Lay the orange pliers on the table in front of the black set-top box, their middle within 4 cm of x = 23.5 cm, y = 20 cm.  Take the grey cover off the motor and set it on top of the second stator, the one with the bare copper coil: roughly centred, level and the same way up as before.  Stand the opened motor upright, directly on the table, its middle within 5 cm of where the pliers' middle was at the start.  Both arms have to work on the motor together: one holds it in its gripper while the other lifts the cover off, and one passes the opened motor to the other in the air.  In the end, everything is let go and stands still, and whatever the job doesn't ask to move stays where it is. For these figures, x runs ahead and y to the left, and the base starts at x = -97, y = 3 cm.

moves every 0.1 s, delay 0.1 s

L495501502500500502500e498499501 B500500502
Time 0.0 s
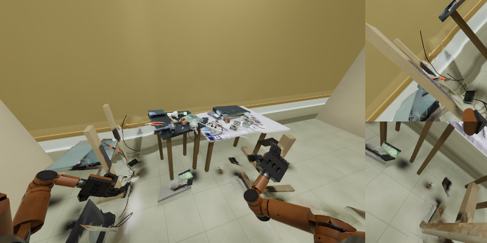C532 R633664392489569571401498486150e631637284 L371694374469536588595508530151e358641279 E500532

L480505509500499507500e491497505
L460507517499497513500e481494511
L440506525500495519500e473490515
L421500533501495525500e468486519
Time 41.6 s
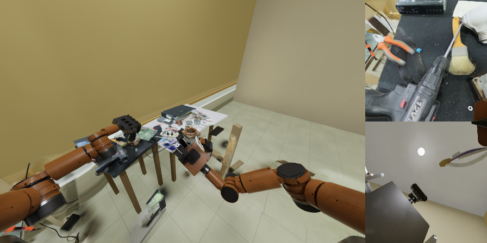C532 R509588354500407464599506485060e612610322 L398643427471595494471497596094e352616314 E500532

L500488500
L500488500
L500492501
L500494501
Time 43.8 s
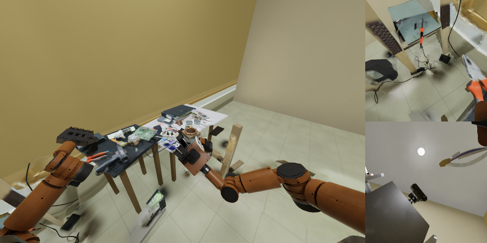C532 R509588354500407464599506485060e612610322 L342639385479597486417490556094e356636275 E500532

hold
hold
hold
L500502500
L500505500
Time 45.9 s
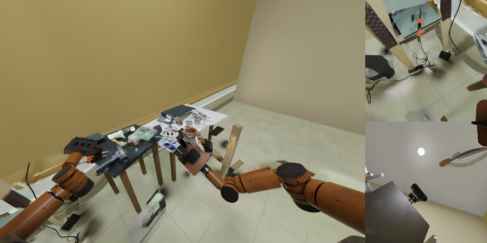C532 R509588354500407464599506485060e612610322 L342658385478597486418490556080e353636265 E500532

L500505500
L500503500500500500495
L500501500500500500495
L500500500500500500492
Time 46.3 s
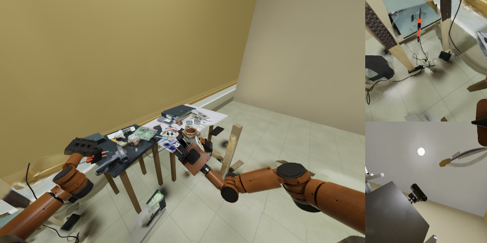C532 R509588354500407464599506485060e612610322 L342659385478597486418489556074e353636265 E500532

L500500500500500500495
L500500500500500500492
L500500500500500500492
L500500500500500500492
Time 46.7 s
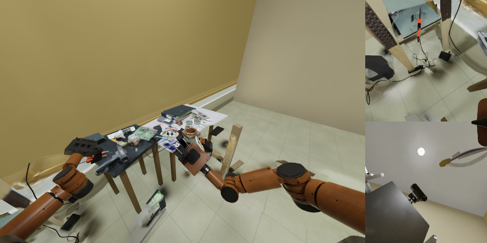C532 R509588354500407464599506485060e612610322 L342659385478597486418489556060e353636265 E500532

L500500500500500500492
L500500500500500500492
L500500500500500500492
L500500500500500500493
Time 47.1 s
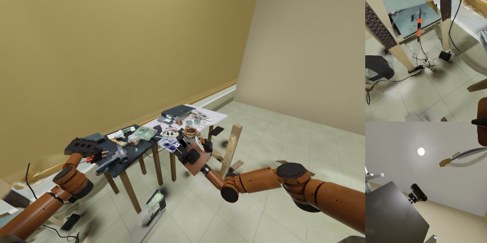C532 R509588354500407464599506485060e612610322 L342659385478597486418489556047e353636265 E500532

hold
hold
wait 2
L500498500
L500495500
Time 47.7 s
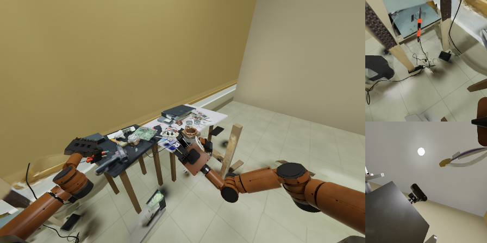C532 R509588354500407464599506485060e612610322 L342659384478597486418490556045e353636265 E500532

L500492500
L500490500
L501489500
L501488501
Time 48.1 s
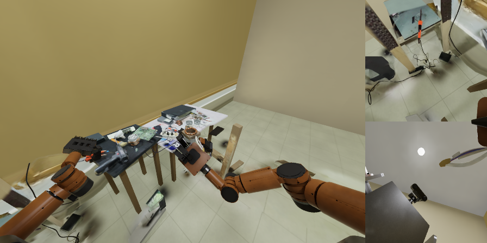C532 R509588354500407464599506485060e612610322 L342655384478597486418490556045e352636266 E500532

L500488501
L500489500
L500492500
L500494501
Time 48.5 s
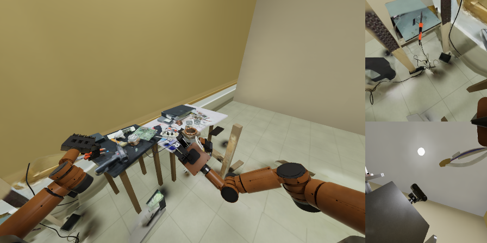C532 R509588354500407464599506485060e612610322 L342650384478597486418490556045e352636268 E500532

L500497500
L501499500
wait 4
L500500503
L500500506500502500500
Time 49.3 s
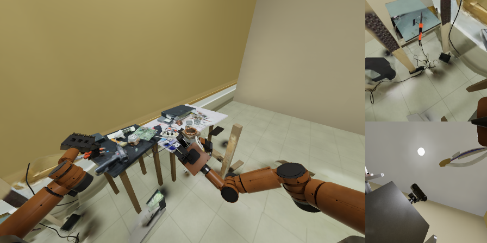C532 R509588354500407464599506485060e612610322 L342650385478597486418490556045e352636269 E500532

L500500509500503500500
L500500511500504500500
L501500512500504500500
L500500512500504500500
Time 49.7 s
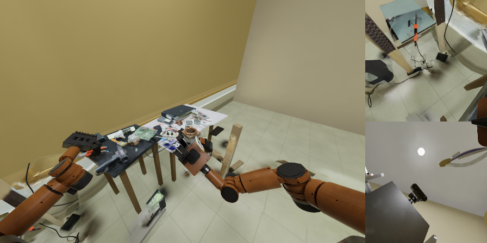C532 R509588354500407464599506485060e612610322 L343650389477597487421490561045e349635271 E500532

L500500512500504500500
L500500512500504500500
L500500512500504500500
L499500512500504500500
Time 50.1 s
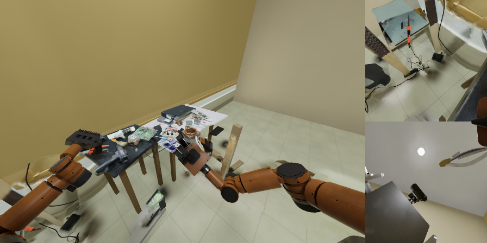C532 R509588354500407464599506485060e612610322 L343650395477597489426490566045e346633274 E500532

L500500512500504500500
L500500512500504500500
L500500512500504500500
L500500512500504500500
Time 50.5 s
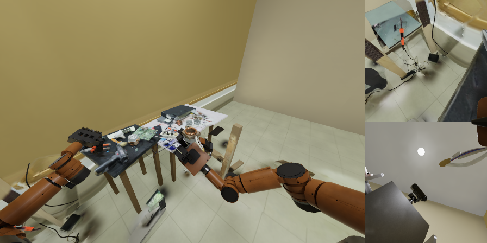C532 R509588354500407464599506485060e612610322 L343650400476597490430490571045e343632278 E500532

L500500512500504500500
L500500512500504500500
L501500512500504500500
L500500512500504500500
